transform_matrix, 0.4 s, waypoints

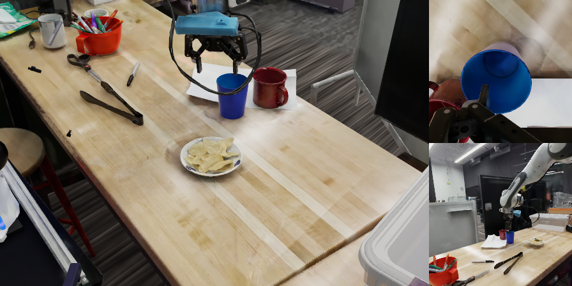R 590 -37 111, 5 -6 -100, -57 82 -8, 88. Camera -95 -855 690, 51 62 -60, 77 -64 0
matrix: -0.821 -0.569 0.048 0.590 -0.572 0.818 -0.064 -0.037 -0.003 -0.080 -0.997 0.111; gripper: 0.088

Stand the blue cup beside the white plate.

matrix: -0.820 -0.571 0.044 0.591 -0.573 0.817 -0.071 -0.036 0.004 -0.084 -0.996 0.110
